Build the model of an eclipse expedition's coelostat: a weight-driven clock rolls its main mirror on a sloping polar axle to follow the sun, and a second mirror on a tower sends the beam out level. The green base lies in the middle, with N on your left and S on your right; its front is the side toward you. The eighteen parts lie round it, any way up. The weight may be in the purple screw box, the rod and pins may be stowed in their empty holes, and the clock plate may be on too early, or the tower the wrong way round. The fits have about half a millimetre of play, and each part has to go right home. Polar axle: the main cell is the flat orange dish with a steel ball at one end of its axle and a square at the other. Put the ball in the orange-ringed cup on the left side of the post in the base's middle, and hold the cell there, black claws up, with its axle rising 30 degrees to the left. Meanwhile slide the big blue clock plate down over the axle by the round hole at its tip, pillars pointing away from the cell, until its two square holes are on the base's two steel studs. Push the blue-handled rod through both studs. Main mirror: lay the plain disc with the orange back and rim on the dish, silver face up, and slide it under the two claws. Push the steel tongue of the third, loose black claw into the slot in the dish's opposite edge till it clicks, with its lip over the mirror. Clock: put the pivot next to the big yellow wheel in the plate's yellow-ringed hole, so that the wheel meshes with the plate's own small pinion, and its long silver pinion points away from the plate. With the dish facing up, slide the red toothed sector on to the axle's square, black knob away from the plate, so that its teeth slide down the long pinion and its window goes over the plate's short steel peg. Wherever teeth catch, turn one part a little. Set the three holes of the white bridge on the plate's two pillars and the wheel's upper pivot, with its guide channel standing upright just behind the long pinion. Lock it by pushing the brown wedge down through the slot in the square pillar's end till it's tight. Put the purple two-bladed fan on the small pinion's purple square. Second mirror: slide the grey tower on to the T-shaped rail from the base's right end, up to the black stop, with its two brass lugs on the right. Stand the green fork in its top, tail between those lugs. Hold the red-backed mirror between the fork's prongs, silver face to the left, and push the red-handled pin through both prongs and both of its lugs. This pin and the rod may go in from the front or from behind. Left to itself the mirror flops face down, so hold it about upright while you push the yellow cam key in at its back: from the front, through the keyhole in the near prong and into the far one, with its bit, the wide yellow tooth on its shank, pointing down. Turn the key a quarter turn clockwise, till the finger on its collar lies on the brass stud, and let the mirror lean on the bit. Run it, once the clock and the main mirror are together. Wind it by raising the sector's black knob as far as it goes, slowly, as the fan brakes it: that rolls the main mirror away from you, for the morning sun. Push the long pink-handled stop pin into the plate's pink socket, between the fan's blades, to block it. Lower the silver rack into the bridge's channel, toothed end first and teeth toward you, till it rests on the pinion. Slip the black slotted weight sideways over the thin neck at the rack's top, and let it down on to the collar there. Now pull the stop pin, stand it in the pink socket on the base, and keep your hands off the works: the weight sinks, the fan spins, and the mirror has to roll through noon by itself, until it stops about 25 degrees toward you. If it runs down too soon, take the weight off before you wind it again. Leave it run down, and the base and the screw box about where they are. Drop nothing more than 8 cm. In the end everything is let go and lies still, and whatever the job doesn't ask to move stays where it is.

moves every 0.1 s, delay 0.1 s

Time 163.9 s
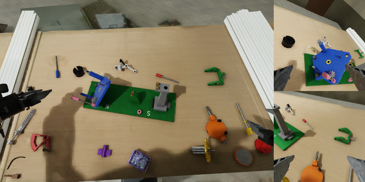C562 R600632296465559573590499545082e599603175 L417642327560544567576442471083e386587210

L538531541488499484500e497515559
L538530536489499486500e502516553
L536527530490499488500e505516546
L532524523491500490500e507514537
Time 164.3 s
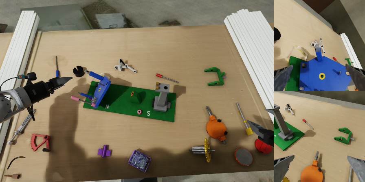C562 R600632296465559573590499545082e599603175 L432652343568540562561423483083e385593232

L525519515493500493500e506511527
L514512508496500496500e504507515
L505506503e502503506
L501502501
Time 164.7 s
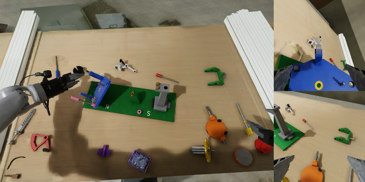C562 R600632296465559573590499545082e599603175 L440658348571538559554416489083e387597242

hold
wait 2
L512507511e504504513
L536520530500499501500e513512536
L545523533500500502500e517514541
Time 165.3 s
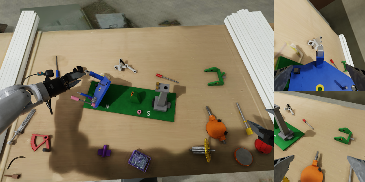C562 R600632296465559573590499545082e599603175 L443661352570539560554416490083e388598245

L530513517e511508524
L507504505
L498501501
hold
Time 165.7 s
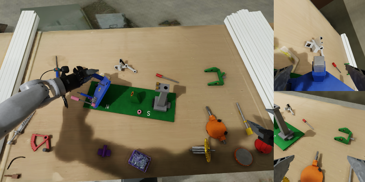C562 R600632296465559573590499545082e599603175 L453665358570539559555417490083e392601254

hold
L499500500500500500460
L499500500500500500460
L499500500500500500460
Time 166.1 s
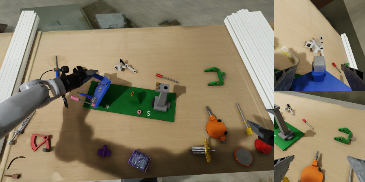C562 R600632296465559573590499545082e599603175 L453665358570539559555417490059e392601254

L499500500500500500460
L499500500500500500463
L500500500500500500479
L500500500500500500485
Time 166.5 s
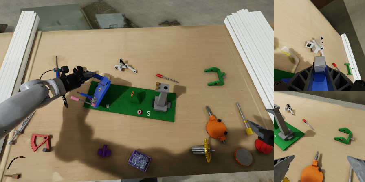C562 R600632296465559573590499545082e599603175 L453665358570540559555417490016e392601255

L500500500500500500485
L500500500500500500485
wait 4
L499500500499500498490
L497500501499500496490
L497501501499500495490
L498501501499500495490
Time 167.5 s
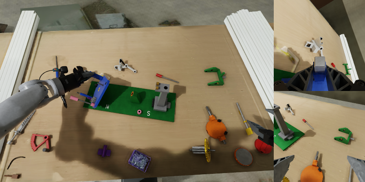C562 R600632296465559573590499545082e599603175 L452665358572538559552415491016e392601255

L498500501
L497499501
L497498501
L496498501
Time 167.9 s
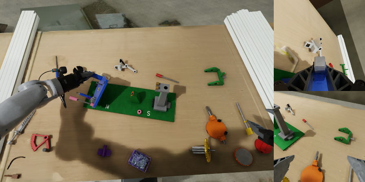C562 R600632296465559573590499545082e599603175 L451665359573536558549413491016e392602255

L496498501
L495497501
L495497501
L495497502
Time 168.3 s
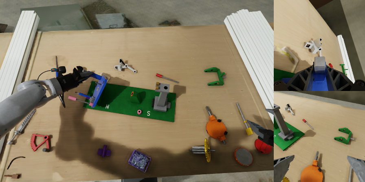C562 R600632296465559573590499545082e599603175 L450665359573535558549413491016e392602255

L496498501
L496498501
L496498502
L495497502
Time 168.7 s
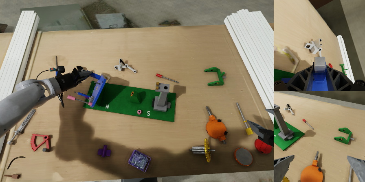C562 R600632296465559573590499545082e599603175 L449664359573535558549413491016e392602255

L495497502
L495497502
L495497502
L494497502
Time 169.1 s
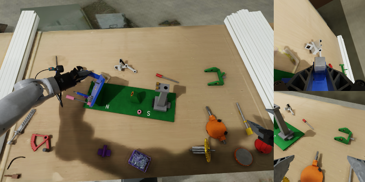C562 R600632296465559573590499545082e599603175 L448664359573536558549413492016e392601255

L494496502
L495497501
L498498501
L499498501
